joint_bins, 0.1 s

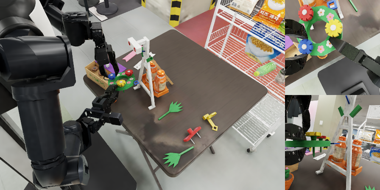R joints 19 -28 55 -95 -90 -33 21, 303 -22 7, 88 46 -13, 0 -26 -97, 16. L joints -44 38 -86 -123 -41 57 -78, 325 53 17, 8 -11 -99, -87 48 -13, 40. Camera -38 -644 820, 39 49 -78, 78 -63 0

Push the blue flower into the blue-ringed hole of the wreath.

128 128 128 128 128 128 129 0 128 128 127 128 128 129 128 143
